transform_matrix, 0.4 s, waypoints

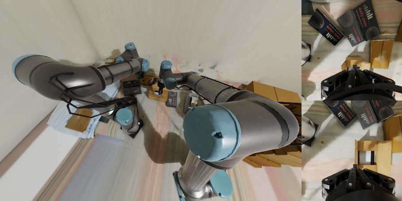R 375 226 146, 3 8 -100, 93 36 5, 0. L 386 422 211, 12 -22 -97, 94 35 4, 1. Camera -124 2 760, 50 33 -80, 55 -84 0
right matrix: -0.365 0.931 0.027 0.375 0.929 0.362 0.077 0.226 0.062 0.053 -0.997 0.146; gripper: 0.000
left matrix: -0.328 0.937 0.124 0.386 0.911 0.348 -0.223 0.422 -0.252 0.039 -0.967 0.211; gripper: 0.001

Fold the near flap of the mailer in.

right matrix: -0.363 0.932 0.020 0.369 0.929 0.360 0.088 0.226 0.075 0.051 -0.996 0.151
left matrix: -0.327 0.937 0.124 0.378 0.910 0.347 -0.225 0.441 -0.253 0.039 -0.967 0.239; gripper: 0.000
